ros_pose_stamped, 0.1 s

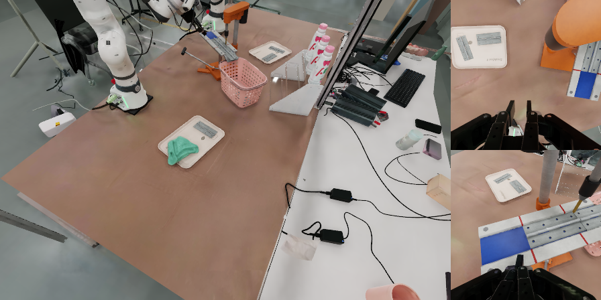R 172 7 232, 50 40 -77, 62 -78 0, 0. L 286 254 397, 1 0 -100, -40 -92 0, 23. Camera 845 -1154 858, -22 54 -81, 90 44 5
right_pose: {position: {x: 0.1724, y: 0.0068, z: 0.2322}, orientation: {x: -0.889, y: -0.310, z: -0.318, w: 0.112}}
right_gripper: {position: 0.0002}
left_pose: {position: {x: 0.2864, y: 0.2538, z: 0.3975}, orientation: {x: 0.979, y: -0.203, z: 0.003, w: 0.001}}
left_gripper: {position: 0.0226}

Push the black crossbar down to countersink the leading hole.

right_pose: {position: {x: 0.1474, y: -0.0164, z: 0.2263}, orientation: {x: -0.907, y: -0.305, z: -0.275, w: 0.089}}
right_gripper: {position: 0.0000}
left_pose: {position: {x: 0.2865, y: 0.2536, z: 0.3974}, orientation: {x: 0.979, y: -0.203, z: 0.003, w: 0.000}}
left_gripper: {position: 0.0220}
